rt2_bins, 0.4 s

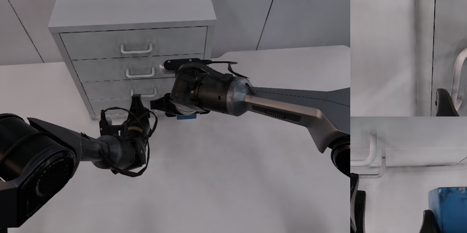R 390 -39 155, 48 -6 -88, -6 -100 4, 50. L 429 75 77, 82 -13 -56, 56 -5 83, 29. Camera 4 38 678, 56 -7 -82, -13 -99 0

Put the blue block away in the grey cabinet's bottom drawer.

0 128 128 128 128 128 128 233 141 122 117 128 128 128 189
